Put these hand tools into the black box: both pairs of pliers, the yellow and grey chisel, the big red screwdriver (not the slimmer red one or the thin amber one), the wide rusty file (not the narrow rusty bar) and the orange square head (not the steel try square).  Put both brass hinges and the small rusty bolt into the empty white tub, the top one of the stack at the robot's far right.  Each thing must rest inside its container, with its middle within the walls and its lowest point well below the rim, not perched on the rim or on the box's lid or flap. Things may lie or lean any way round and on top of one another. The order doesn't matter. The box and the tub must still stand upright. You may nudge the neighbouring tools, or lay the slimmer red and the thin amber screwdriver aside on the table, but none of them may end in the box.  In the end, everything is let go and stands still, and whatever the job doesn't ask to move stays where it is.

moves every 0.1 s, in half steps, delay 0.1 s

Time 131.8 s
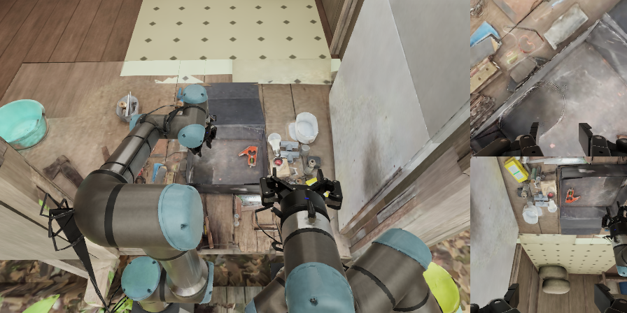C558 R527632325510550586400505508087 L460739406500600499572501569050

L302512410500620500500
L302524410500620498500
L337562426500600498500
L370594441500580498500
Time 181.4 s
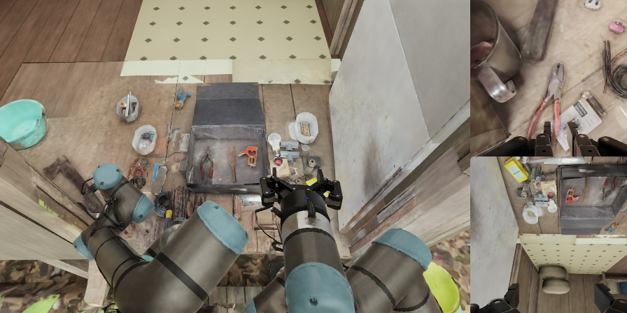C558 R528632325510550586400505508087 L386755352479598507556506583022

hold
hold
L498510502500498498494
L494522504500496498494
L487544507502494498494
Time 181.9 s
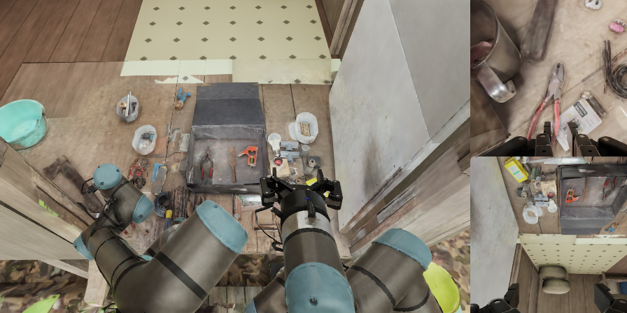C558 R528632325510550586400505508087 L386756352479598507556506583022

L483564511502492498490
L481570511502492498500
L483570509502494498500
L487558507
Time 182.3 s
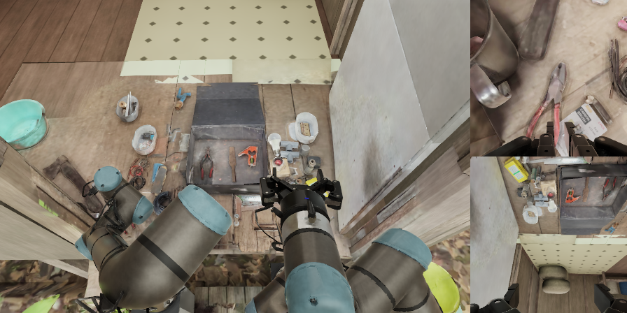C558 R528632325510550586400505508087 L384762353480598507553505584015

L490548503
L492538503
L494530502
L496520502
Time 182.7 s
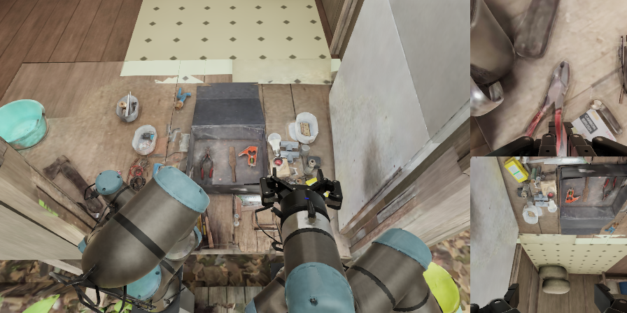C558 R528632325510550586400505508087 L383769353480598507552504585012

L498512500
L498506500
hold
hold
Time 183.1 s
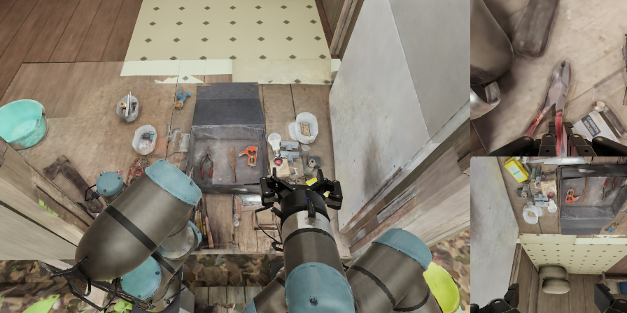C558 R528632325510550586400505508087 L383770354480598507552504585012

hold
hold
L500500500500500500488
L500500500500500500488
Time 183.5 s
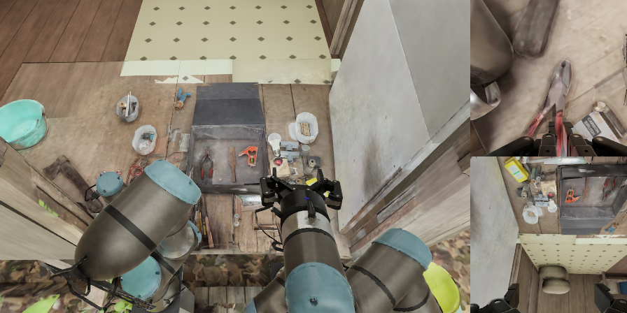C558 R528632325510550586400505508087 L383771354480598507552504585012

L500500500500500500488
hold
L500500500500500500492
L500500500500500500492
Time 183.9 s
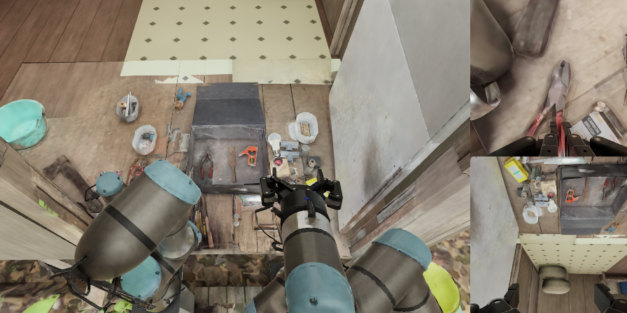C558 R528632325510550586400505508087 L383771354480598507552504585008

L500500500500500500492
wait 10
L504488500
L506478500
L514448501
L520420503
L530378504
L538344503
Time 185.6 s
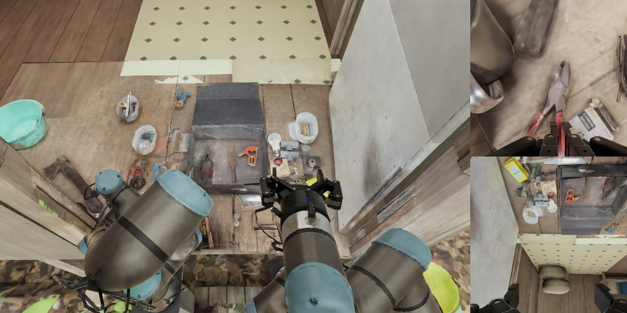C558 R528632325510550586400505508087 L384766354481598507552504585008

L560324508500502500492
L579314514500506500492
L616346528500514500492
L647380545500522500492
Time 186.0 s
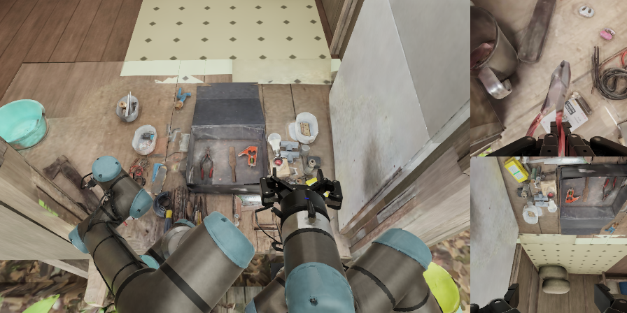C558 R528632325510550586400505508087 L390747355481598507553504585008

L674422559500528498492
L692454568500532498492
L699474574500536498492
L705488577500536498492
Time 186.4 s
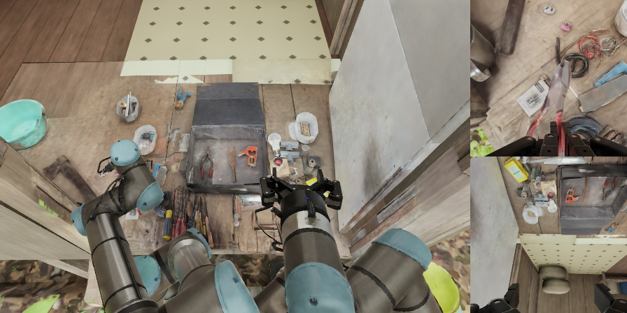C558 R528632325510550586400505508087 L413735363483598510563503577008

L707492579500538498492
L709496579502538498492
L709496581502538498492
L709498581502538498492
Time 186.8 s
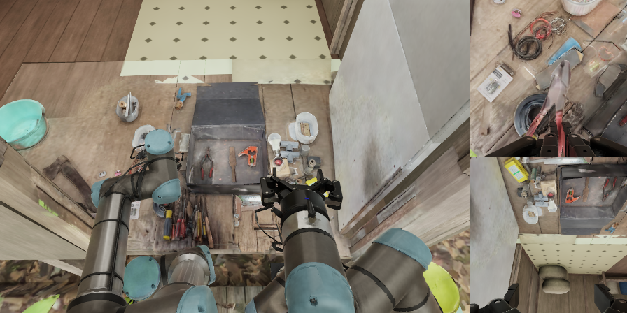C558 R528632325510550586400505508087 L434735371485598512573503568008

L709498581502538498492
L711498581502538498492
L711498581502538498492
L711498581504538498492
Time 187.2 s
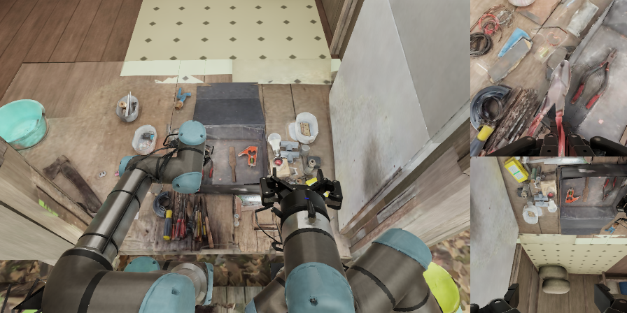C558 R528632325510550586400505508087 L459735381488598514583502555008

L711498583504538498492
L711500583504538498492
L697528582504536498492
L681556583504534500492
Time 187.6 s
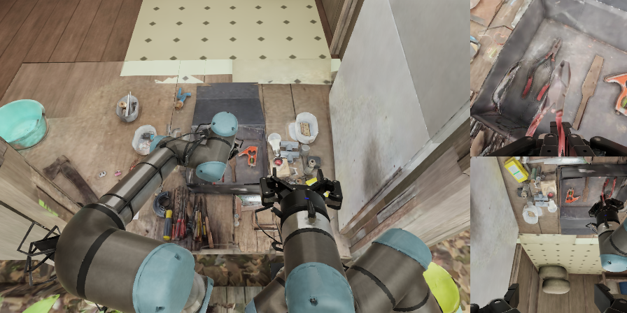C558 R528632325510550586400505508087 L486735392492598517592501540008

L631596572504524500492
L586626560502516500492
L545634547502510500492
L519634539
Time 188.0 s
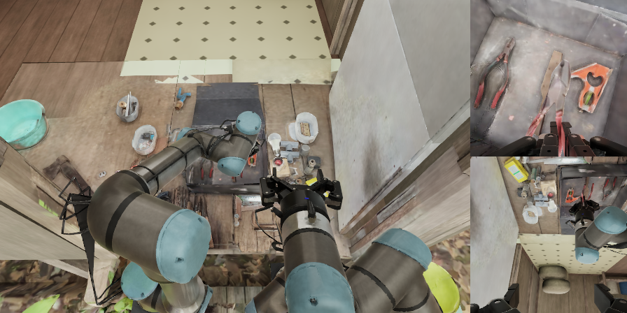C558 R528632325510550586400505508087 L501744399494598519595500531008

L506616529
L501598520
L497574516
L497556512
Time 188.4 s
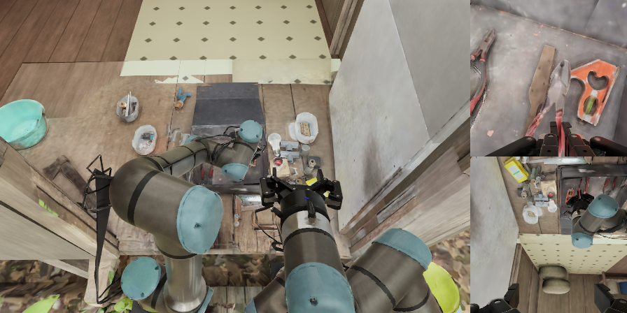C558 R528632325510550586400505508087 L502759403494598519596500529008

L497536508
L498522504
L500512502
L500506500
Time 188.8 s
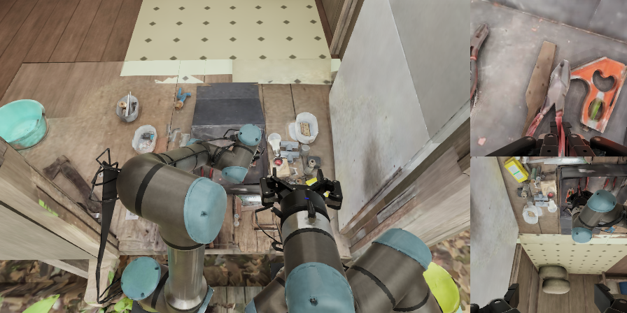C558 R528632325510550586400505508087 L502764404494598519596500529008

hold
hold
hold
hold
L500500500500500500514
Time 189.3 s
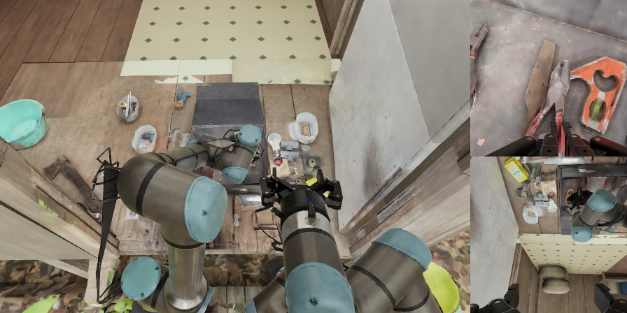C558 R528632325510550586400505508087 L502765404494598519596500529008

L500500500500500500514
L500484498500500500514
L502468494500500500514
L505426486500500500508
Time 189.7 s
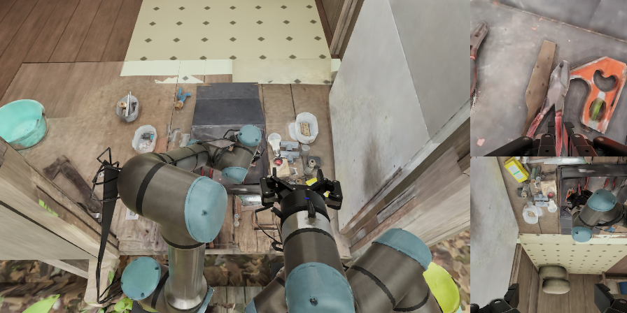C558 R528632325510550586400505508087 L502764404494598519596500529018

L508388478
L485362457498502500500
L461346435496504500500
L418372412494508500500
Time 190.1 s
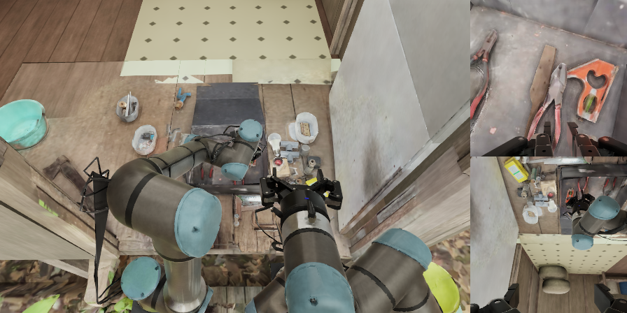C558 R528632325510550586400505508087 L502754401494598519596500529022

L383402393490512499500
L354440379488514499500
L337466372486516499500
L329484369486518499500
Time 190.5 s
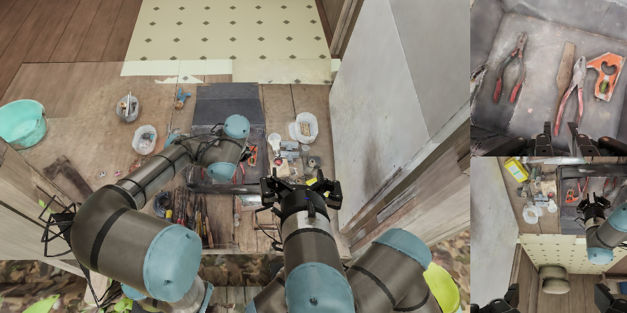C558 R528632325510550586400505508087 L490740390495599516597501525022

L325494369486518497500
L323500369486518497500
L323502369486518497500
L325502367486518497500
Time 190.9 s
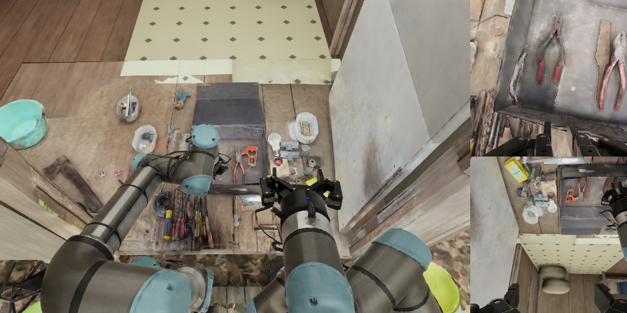C558 R528632325510550586400505508087 L468739375497599510598502518022

L325502367486518497500
L327510367486518497500
L327516369486518497500
L352550387488516497500
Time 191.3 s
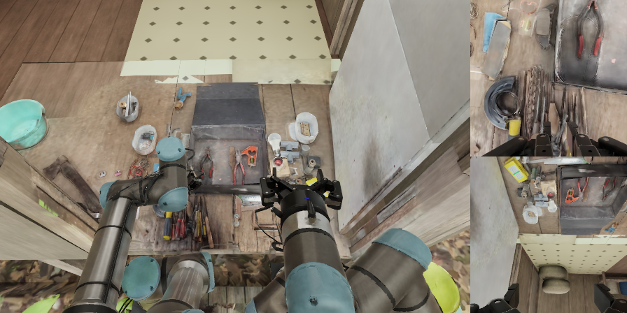C558 R528632325510550586400505508087 L446739359498600505599501510022

L376580405490514497500
L419590434492510497500
L451588458496506498500
L474564478
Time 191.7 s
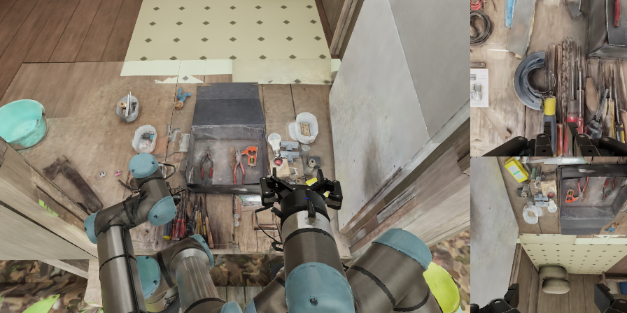C558 R528632325510550586400505508087 L431746348499600500600501504022

L487542489
L494524494
L498512496
L500506498
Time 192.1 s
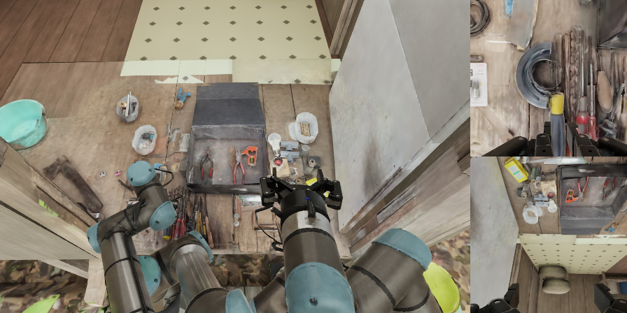C558 R528632325510550586400505508087 L428752346500600500600500503022

hold
hold
hold
hold
L500510500500500500512
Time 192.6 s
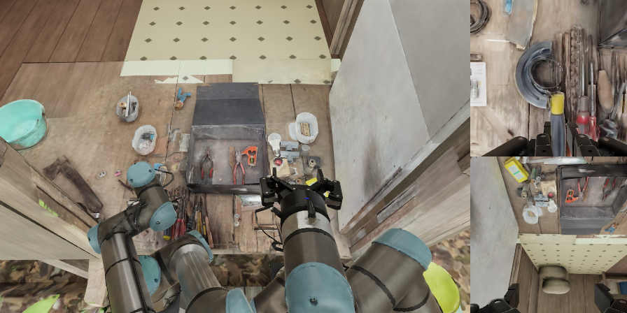C558 R528632325510550586400505508087 L428753345500600500600500503022

L500522500500500500512
L500546500498500500512
L502564498498500500512
L502570498
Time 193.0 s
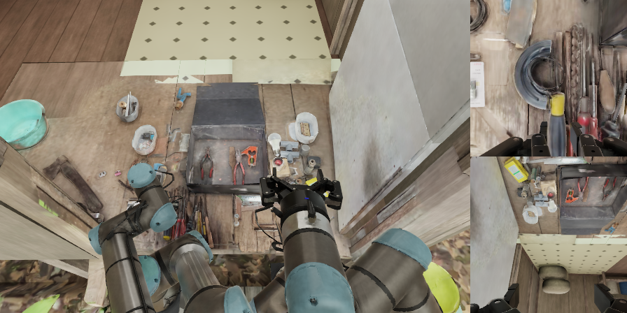C558 R528632325510550586400505508087 L428756346500600500600500503034

L502570498
L500558498
L500548498
L500538498
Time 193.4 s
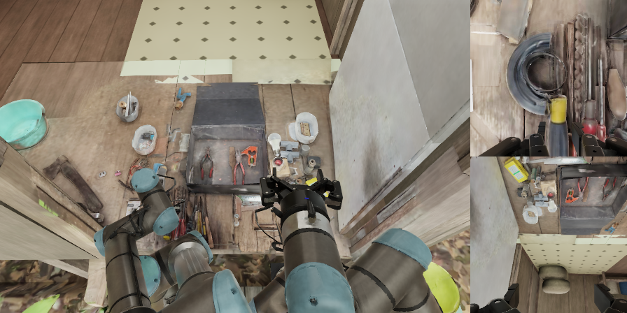C558 R528632325510550586400505508087 L428764345500600499600500503034

L500530500
L500522500
L500514500
L500508500
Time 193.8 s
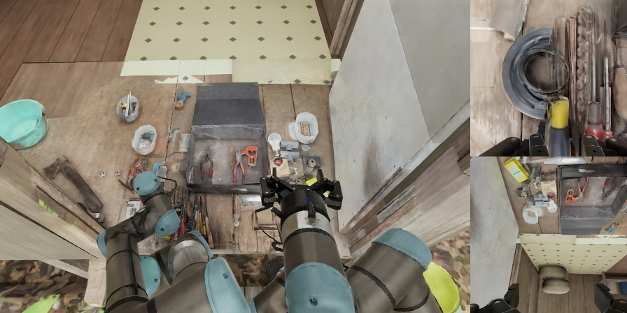C558 R528632325510550586400505508087 L428768345500600499600500503034

hold
hold
hold
hold
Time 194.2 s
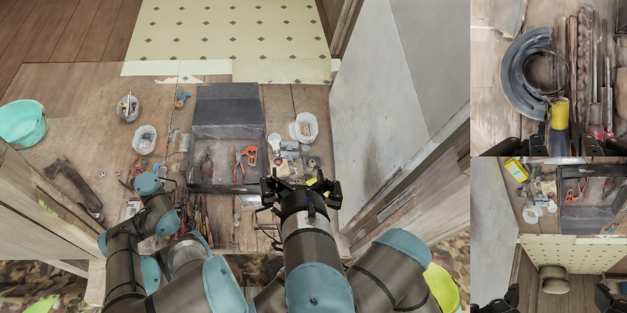C558 R528632325510550586400505508087 L429768345500600499600500503034

hold
L500498500500500500466
L500498500500500500466
L500498500500500500466
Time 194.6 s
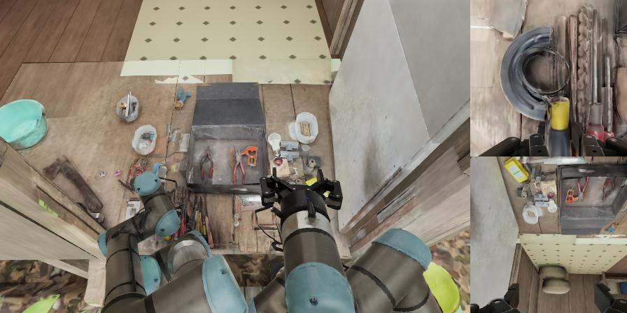C558 R528632325510550586400505508087 L428768345500600499600500503034

hold
L498498500502500500474
L498500500502500500474
L498500502502500500474
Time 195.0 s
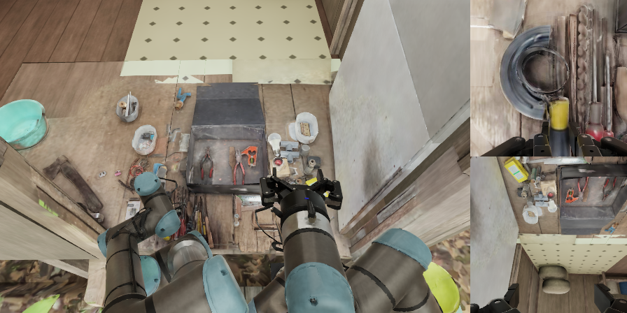C558 R528632325510550586400505508087 L428768345500600500600500503026

hold
hold
hold
hold
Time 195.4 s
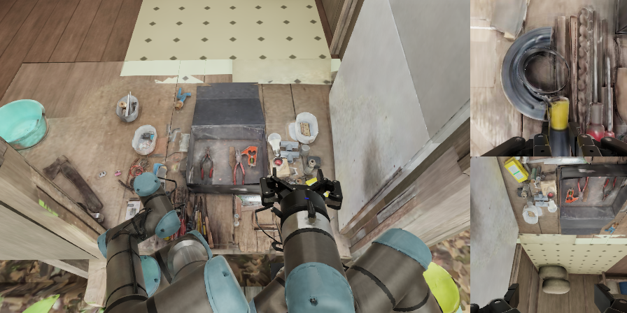C558 R528632325510550586400505508087 L428768345500600500600500503026

hold
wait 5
L502488494
L501478488
L509468487
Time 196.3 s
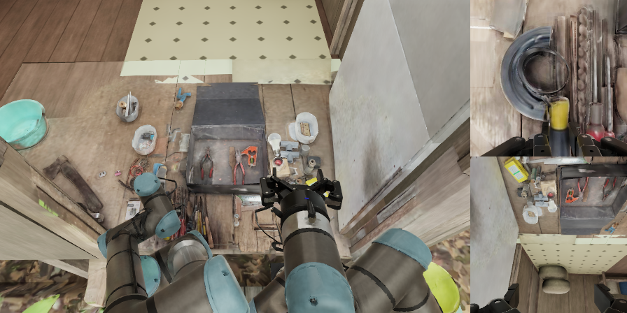C558 R528632325510550586400505508087 L429768345500600500600500503026

L515462487
L525460488
L535458488
L531434492
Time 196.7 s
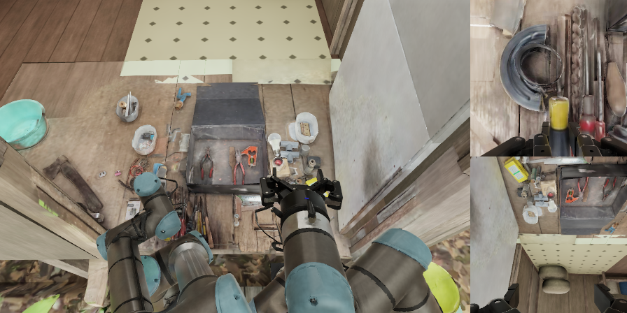C558 R528632325510550586400505508087 L431764343500600500600500503026

L525408494
L518368501
L514334505
L535340545
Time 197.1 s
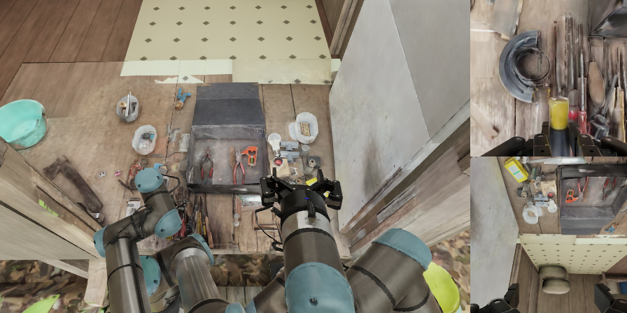C558 R528632325510550586400505508087 L434755343500600500600500503026

L558358580
L584400618
L604438648
L614466667500502500490
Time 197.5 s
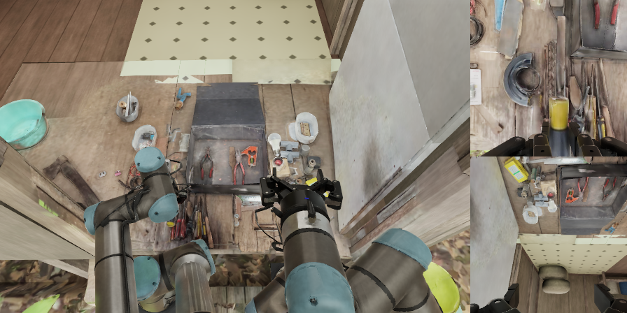C558 R528632325510550586400505508087 L439738350500600500600500503026

L622484677
L627494682
L629498684
L629500684
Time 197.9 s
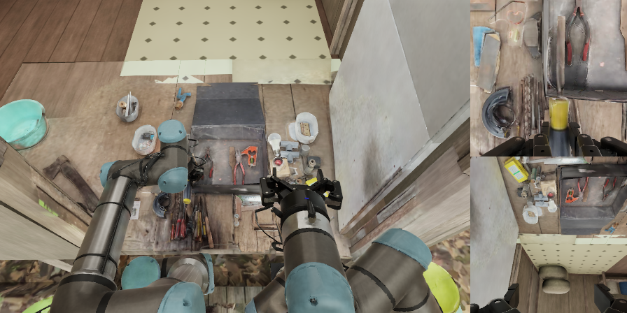C558 R528632325510550586400505508087 L453734371500600499600500502026

L629502684
L618534667502502500490
L607568652
L576606610
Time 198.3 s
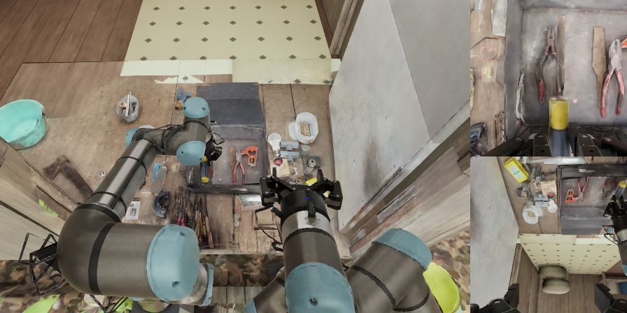C558 R528632325510550586400505508087 L468735392500600499600500502026

L551634572
L527640540
L513636519
L506618506
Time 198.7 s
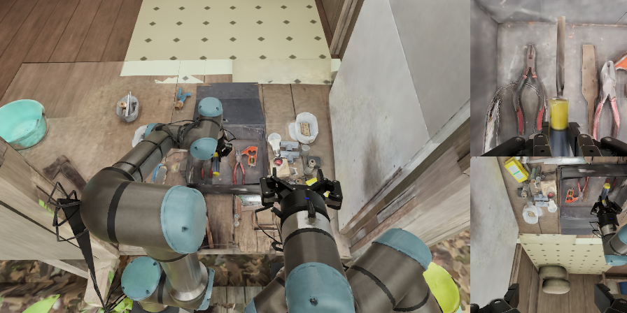C558 R528632325510550586400505508087 L475749403500600500600500501026

L502598502
L500572500
L500554500
L500534500
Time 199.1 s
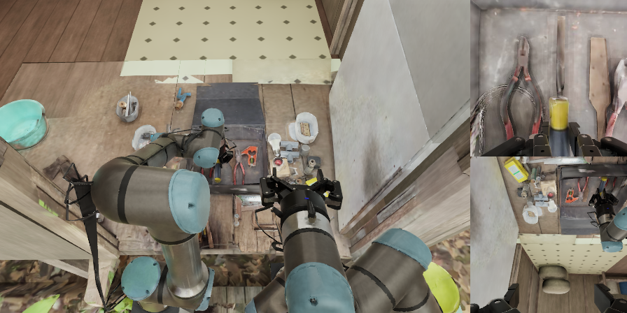C558 R528632325510550586400505508087 L476762403500600500600500501026

L500522500
L500512502
L500506502
hold
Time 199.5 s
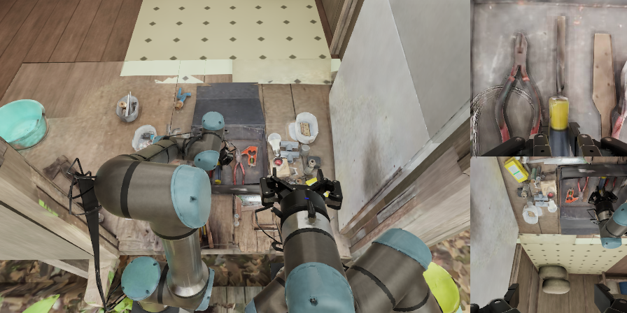C558 R528632325510550586400505508087 L476765403500600500600500501026

hold
hold
hold
L500498500500500500514
L500498500500500500512
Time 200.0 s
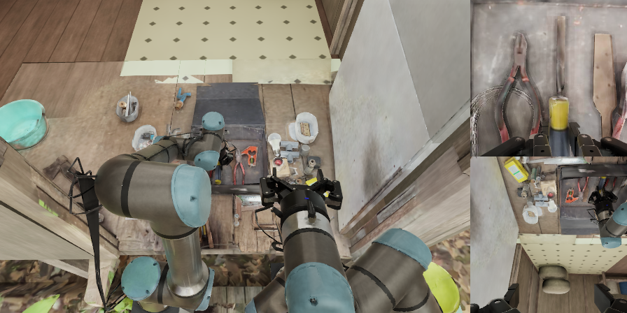C558 R528632325510550586400505508087 L476766403500600500600500501026

L500482500500500500512
L500468500500500500512
L498426500500500500511
L500388500
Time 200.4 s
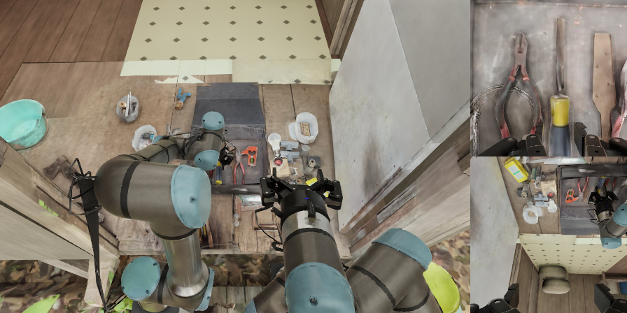C558 R528632325510550586400505508087 L476763403500600500600500501038

L480358476500494500500
L461342453500490500500
L430366415500480500500
L406396383500472500500
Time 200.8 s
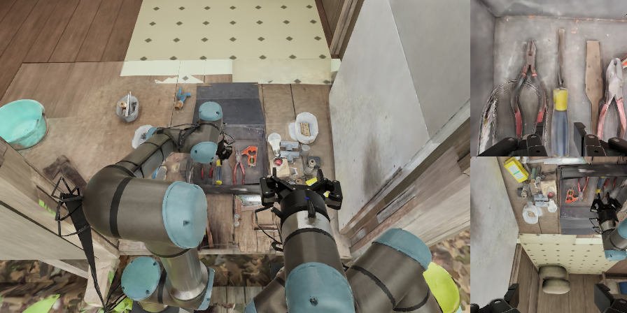C558 R528632325510550586400505508087 L474749401500600500600500503038

L386436355500466500500
L375466339500462500500
L370484330500460500500
L368494326500460500500
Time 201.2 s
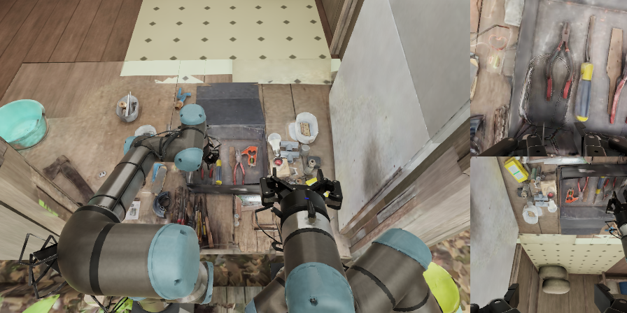C558 R528632325510550586400505508087 L461739385500600500599500516038

L368508326500460500500
L368516326500460500500
L388552352500466500500
L407584375500472500500
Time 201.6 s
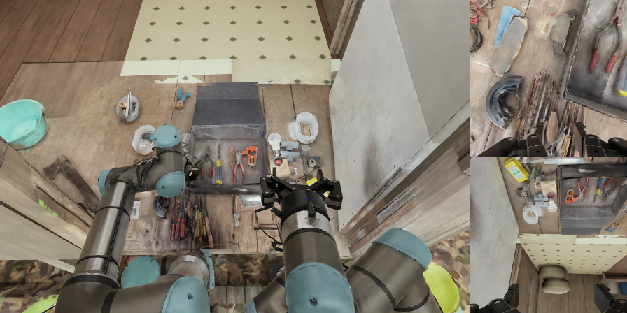C558 R528632325510550586400505508087 L445739365500600500595500532038

L438594415500482500500
L464592447500488500500
L480566472500494500500
L491542485
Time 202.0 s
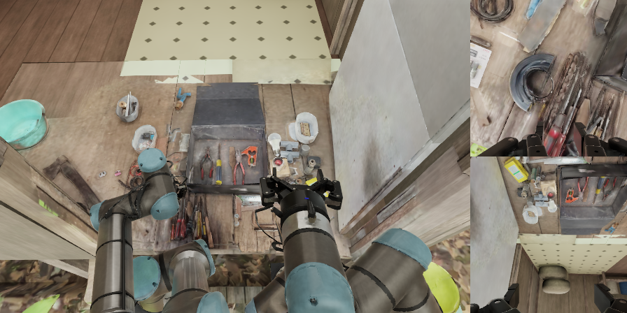C558 R528632325510550586400505508087 L436749353500600500591500541038

L496524494
L498512496
L500506498
hold
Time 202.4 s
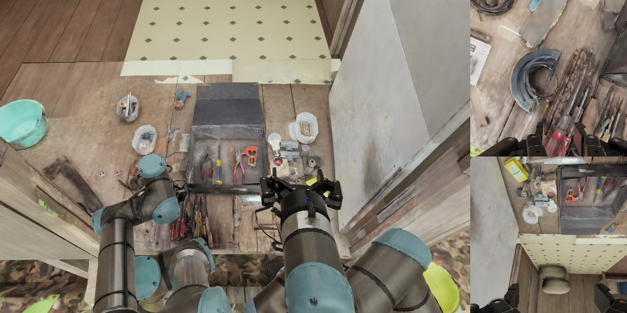C558 R528632325510550586400505508087 L435753352500600500591500542038

hold
hold
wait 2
L499514508500500500485
L501528516500500500485
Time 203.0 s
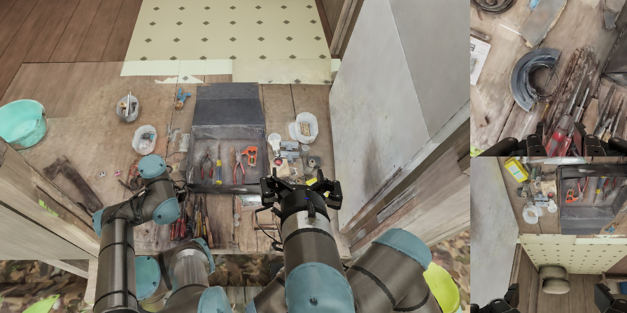C558 R528632325510550586400505508087 L435753352500600500591500542038

L500552524500500500485
L502574532
L502576526500500500495
L503572518
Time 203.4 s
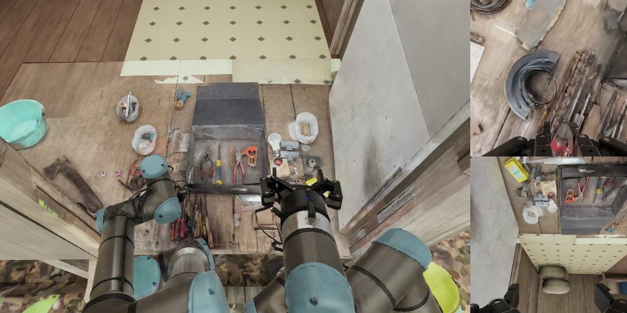C558 R528632325510550586400505508087 L435759354500600500591500542023

L501558510
L502546504
L508530505500516500500
L514518505500534500500
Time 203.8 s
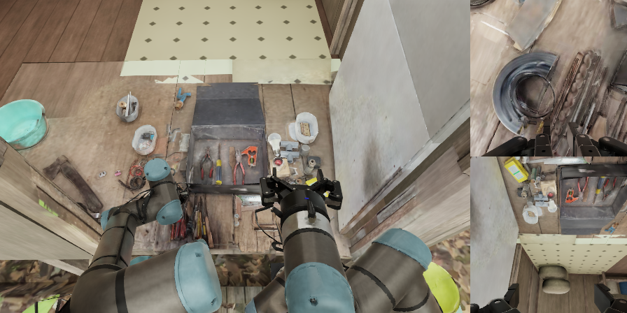C558 R528632325510550586400505508087 L435766356500600500591500542023

L520510507500552500500
L526504508500564500500
L524502504500566500500
L520500499500562500500
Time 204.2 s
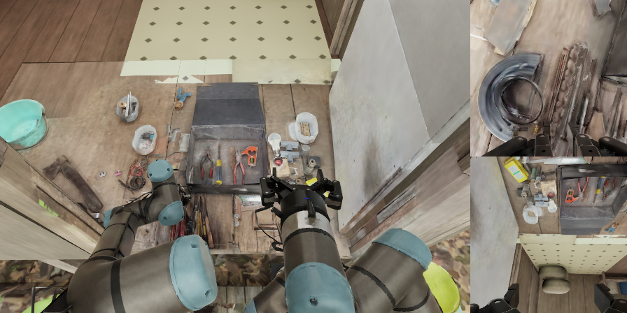C558 R528632325510550586400505508087 L437768356500600500597500524023

L513498485500546500500
L508498471500530500500
L505498456500516500500
L504500446500508500500
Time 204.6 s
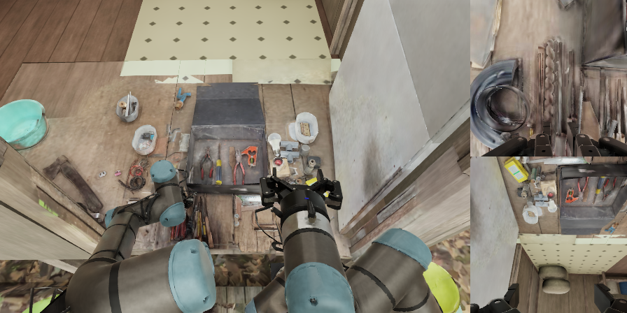C558 R528632325510550586400505508087 L439768355500600500600500504023

L502502446
L502504448
L501504458
L500506466
